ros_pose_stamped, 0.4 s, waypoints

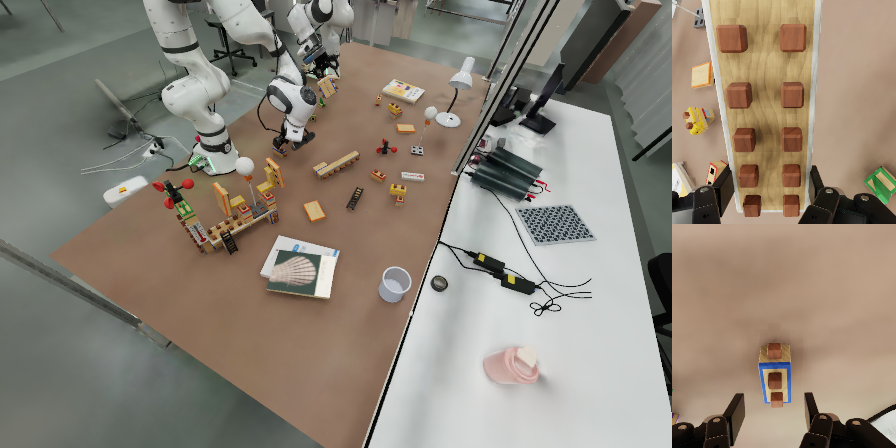R 203 -343 70, -49 9 -86, -18 -98 0, 55. L 208 155 172, 60 9 -79, -71 -41 -58, 64. Camera 865 -1173 860, -23 55 -80, 89 46 6
right_pose: {position: {x: 0.2035, y: -0.3426, z: 0.0703}, orientation: {x: -0.962, y: 0.087, z: 0.259, w: 0.023}}
right_gripper: {position: 0.0549}
left_pose: {position: {x: 0.2077, y: 0.1552, z: 0.1720}, orientation: {x: -0.802, y: 0.504, z: -0.245, w: 0.208}}
left_gripper: {position: 0.0639}

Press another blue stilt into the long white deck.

right_pose: {position: {x: 0.1798, y: -0.3379, z: 0.0241}, orientation: {x: -0.962, y: 0.088, z: 0.259, w: 0.021}}
right_gripper: {position: 0.0547}
left_pose: {position: {x: 0.2082, y: 0.1542, z: 0.1712}, orientation: {x: -0.801, y: 0.504, z: -0.245, w: 0.209}}
left_gripper: {position: 0.0240}
